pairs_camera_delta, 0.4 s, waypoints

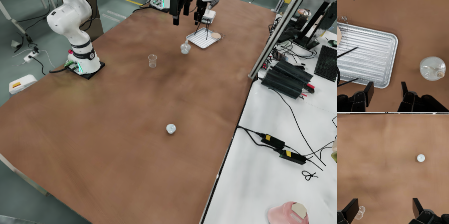R 51 -364 716, 2 62 78, -47 70 -54, 88. L 216 -657 1318, -6 57 82, -55 67 -50, 50. Camera 869, 7 -57 -82

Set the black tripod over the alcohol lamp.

L: position x=+42 y=-93 z=+53 rotation rx=+1.5 ry=-19.1 rz=-26.4 grip=-7
